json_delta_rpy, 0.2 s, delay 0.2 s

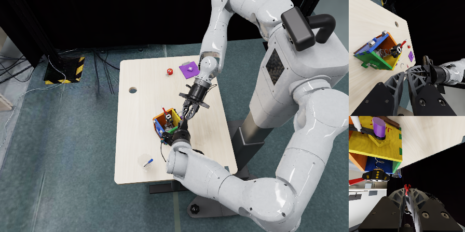R 342 -17 209, 50 72 -49, -79 61 8, 7. L 362 14 218, -9 -87 -48, -26 -44 86, 5. Camera 428 470 1071, -4 -50 -86, -100 9 0

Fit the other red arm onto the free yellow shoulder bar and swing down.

{"right": {"position": {"x": 0.0, "y": 0.2, "z": 1.0}, "grip": 0.28}, "left": {"position": {"x": 0.3, "y": 0.1, "z": 0.0}, "grip": 0.00}}
